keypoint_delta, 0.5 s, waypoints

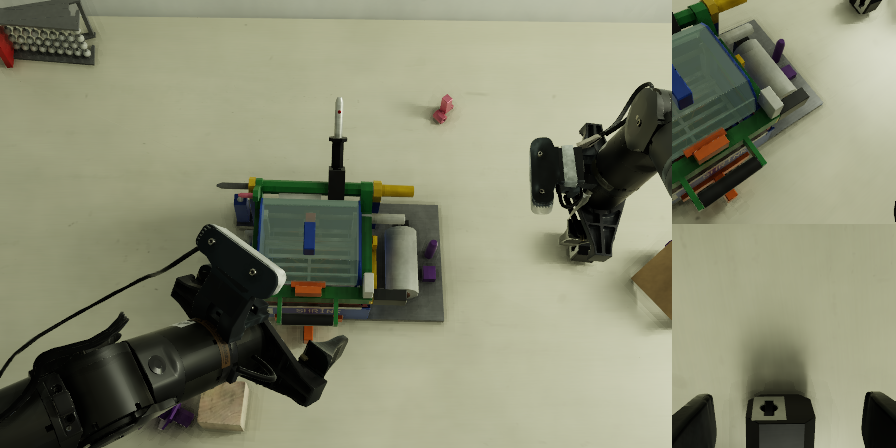R 313 751 363, -8 100 5, 9 -4 100, 65. L -16 623 189, 56 69 46, 75 -20 -62, 99. Camera 849, 3 91 42, 100 -4 0

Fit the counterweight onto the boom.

R530511503515496481522505490 L500500500503499497497501503
